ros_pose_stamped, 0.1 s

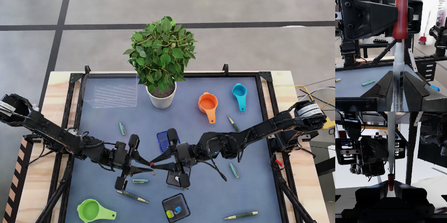R -134 63 286, -23 97 0, -97 -23 0, 11. L -132 81 226, -24 -97 0, -97 24 0, 10. Camera -295 29 1035, 41 -1 -91, -1 -100 1
right_pose: {position: {x: -0.1336, y: 0.0634, z: 0.2856}, orientation: {x: -0.556, y: 0.437, z: 0.555, w: 0.438}}
right_gripper: {position: 0.0114}
left_pose: {position: {x: -0.1324, y: 0.0807, z: 0.2264}, orientation: {x: 0.436, y: -0.557, z: 0.434, w: 0.557}}
left_gripper: {position: 0.0102}

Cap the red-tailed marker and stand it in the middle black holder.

right_pose: {position: {x: -0.1334, y: 0.0633, z: 0.2672}, orientation: {x: -0.555, y: 0.439, z: 0.554, w: 0.439}}
right_gripper: {position: 0.0000}
left_pose: {position: {x: -0.1311, y: 0.0807, z: 0.2259}, orientation: {x: 0.434, y: -0.556, z: 0.439, w: 0.557}}
left_gripper: {position: 0.0000}
